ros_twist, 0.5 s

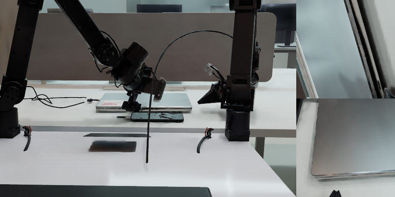R 275 -246 34, 5 87 -50, 100 -7 -1, 0. L 259 -50 54, 75 -32 -58, -52 26 -81, 88. Camera -886 -97 292, 98 3 -21, 3 -100 0

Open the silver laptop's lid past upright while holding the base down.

right_twist: {linear: {x: 0.000, y: 0.000, z: 0.000}, angular: {x: 0.00, y: 0.00, z: 0.00}}
right_gripper: {position: 0.000}
left_twist: {linear: {x: 0.005, y: 0.000, z: 0.040}, angular: {x: 0.00, y: 0.01, z: 0.01}}
left_gripper: {position: 0.088}
